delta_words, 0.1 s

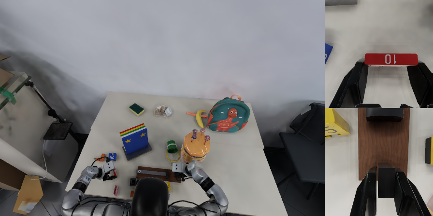R 122 999 323, -42 90 4, 9 0 100, 14. L -259 1014 336, 59 77 25, 40 -1 -92, 45. Camera 1030, 2 77 64, 100 -3 0

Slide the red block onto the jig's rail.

R close 14 L right 18 up 26 away 3 cw 5 close 45
